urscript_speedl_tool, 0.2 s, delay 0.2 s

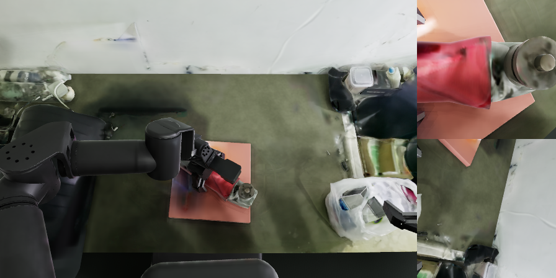R 434 592 99, -32 59 74, 92 2 39, 107. L 17 817 180, 28 94 -19, -55 0 -84, 95. Camera 859, 0 94 35, 100 -1 0

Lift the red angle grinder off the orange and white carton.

speedl(in_tool([0.000, 0.000, 0.000, 0.00, 0.00, 0.00]), a=5) # right
rq_move(0) # right
speedl(in_tool([-0.003, 0.003, -0.008, 0.00, 0.00, 0.03]), a=5) # left
rq_move(192) # left
